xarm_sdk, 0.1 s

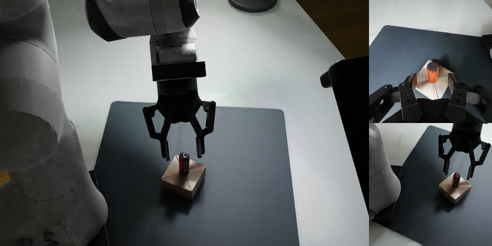R 228 43 76, -11 -70 -70, -99 16 0, 51. Camera 91 -432 700, 19 64 -74, 96 -28 0
arm.set_servo_cartesian([227.9, 42.8, 75.7, -179.8, -45.5, -99.5])
arm.set_gripper_position(512)

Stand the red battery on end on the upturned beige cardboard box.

arm.set_servo_cartesian([228.7, 58.1, 104.6, -179.8, -45.7, -99.4])
arm.set_gripper_position(513)
